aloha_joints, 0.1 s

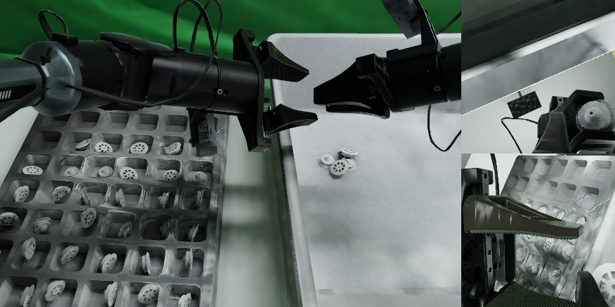R joints 7 105 -76 69 55 -47, 419 -84 175, 29 79 -53, 39 -61 -69, 26. L joints -25 114 -81 -88 41 -43, 416 -47 178, 30 -87 -38, 91 14 40, 53. Camera 29 33 509, 66 1 -75, 2 -100 1
[-0.440, 1.984, -1.409, -1.537, 0.714, -0.758, 0.53, 0.122, 1.835, -1.321, 1.207, 0.952, -0.816, 0.26]

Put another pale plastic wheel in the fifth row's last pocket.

[-0.461, 2.006, -1.451, -1.537, 0.713, -0.759, 0.55, 0.128, 1.827, -1.318, 1.234, 0.949, -0.833, 0.04]
